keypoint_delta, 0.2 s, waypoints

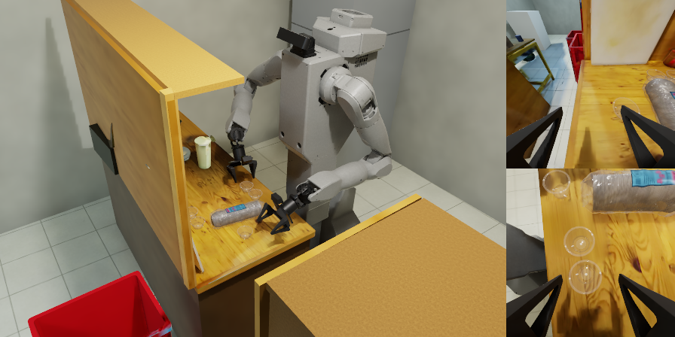R -41 1221 1705, 21 84 -49, -92 -1 -40, 89. L 52 1188 1336, -77 38 -51, -55 0 84, 90. Camera 1292, 0 56 83, 100 0 0

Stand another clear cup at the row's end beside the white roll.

R504499507505500502497501498 L500500500502500496498500504
